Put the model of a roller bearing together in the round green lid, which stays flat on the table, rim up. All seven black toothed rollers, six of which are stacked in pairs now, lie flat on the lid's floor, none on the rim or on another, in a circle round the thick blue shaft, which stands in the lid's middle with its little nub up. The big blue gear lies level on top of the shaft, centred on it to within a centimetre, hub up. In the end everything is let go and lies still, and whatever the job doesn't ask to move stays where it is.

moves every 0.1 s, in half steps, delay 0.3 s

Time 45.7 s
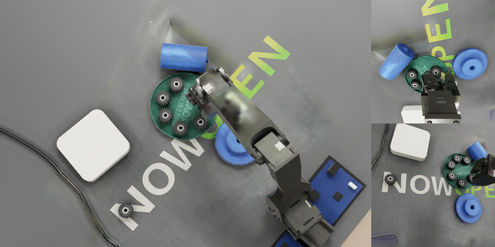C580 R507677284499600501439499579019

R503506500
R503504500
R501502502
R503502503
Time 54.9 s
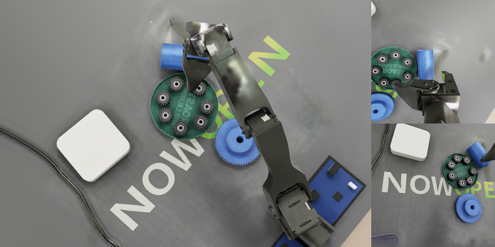C580 R503670301482593532489531405064

hold
hold
hold
R496512495492500497492
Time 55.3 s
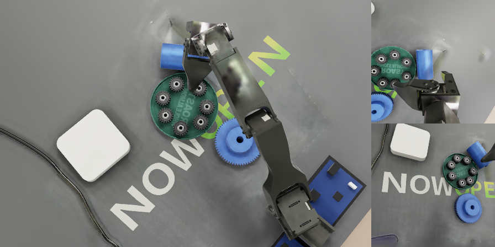C580 R503670301482593532489531406064

R491524492486498493492
R493536495486498493483
R496542498489500494483
R496530498490500495483
R497514497495498497483
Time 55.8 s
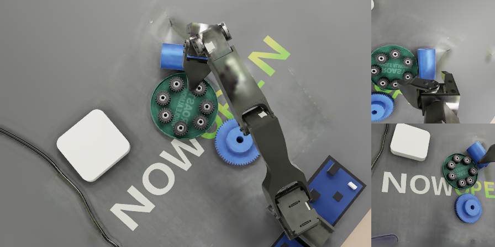C580 R503674301485595527490525404058

R495500497500498500483
R495500494501498502483
R496496495501498502483
R498498494499498498483
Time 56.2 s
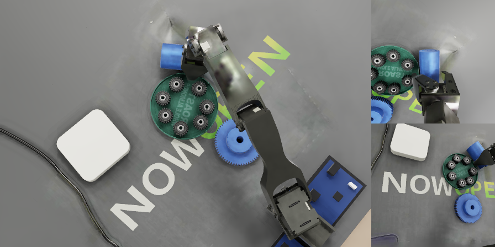C580 R503679301488597522491521403037

R495486497501498502492
R496478498505500503492
R494468500511498506492
R494462500512498508490
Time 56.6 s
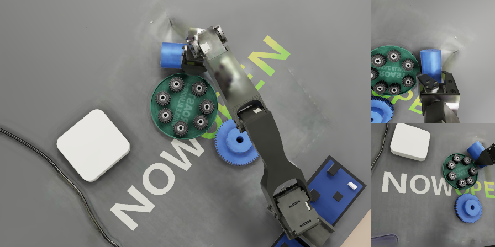C580 R503679300488597522491521403032

R496476498507500505490
R496490498
R496494498
R496494498
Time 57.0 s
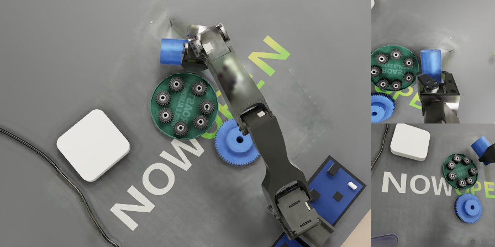C580 R503674300485595526491525404032

R496494498
R496494498
R497494500
R497496500
hold
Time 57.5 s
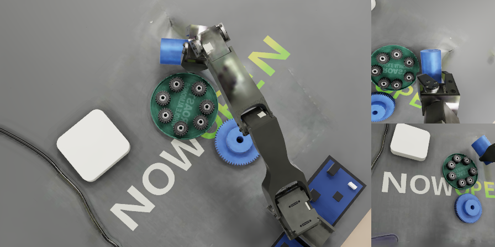C580 R503674300485595526491525404032

hold
hold
hold
hold
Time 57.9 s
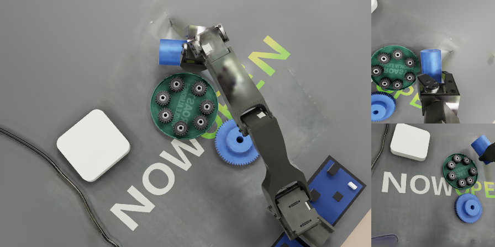C580 R502673300485595526492525404032

hold
R500498500501516507490
R502498499502530514490
R502500493501552526490
R501500489497570537490
R500500484496572544490
R500500484494572548490
R501500483491570550490
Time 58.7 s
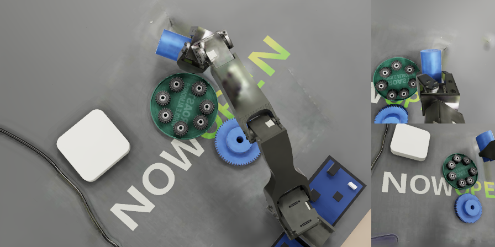C580 R502671300479591536456524413032

R501500483489568555490
R500500484487564559490
R500500484486562560490
R500498484483558563490
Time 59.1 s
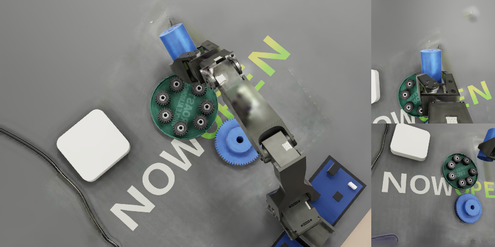C580 R501670297470582549411494454032

R500498484480554565490
R500500484477550568490
R500498484475548569490
R500498484472544572490
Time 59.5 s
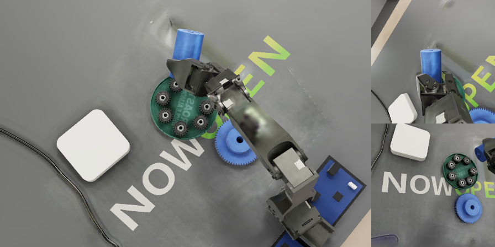C580 R501668294459569559416447504032

R499498487471540573490
R499500487469536574490
R500498484468532576490
R500502484462528573490
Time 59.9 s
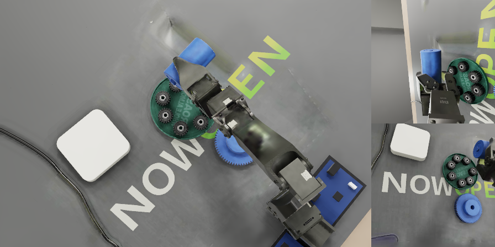C580 R500667292448554566466416542032

R501504486460524572490
R501506486458520574490
R500506484458516574490
R500508484457512572490
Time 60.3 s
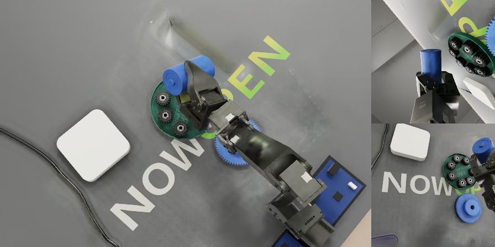C580 R500665289438536569531430564032

R501508486456508568490
R502512490467504547490
R500514494480502528490
R500512494488500511490
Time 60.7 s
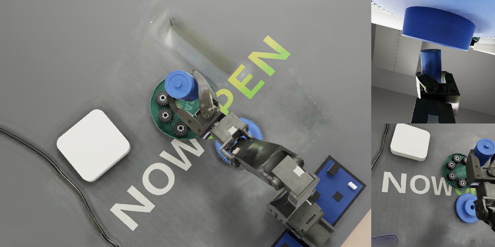C580 R499664286430516570568485572032

R502508496
R502506499
R503506500
R503504500
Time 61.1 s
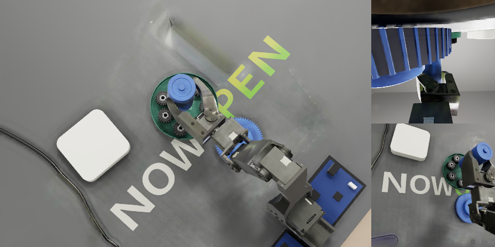C580 R499666285428511569570508571032

R502504499
R502504499
hold
hold
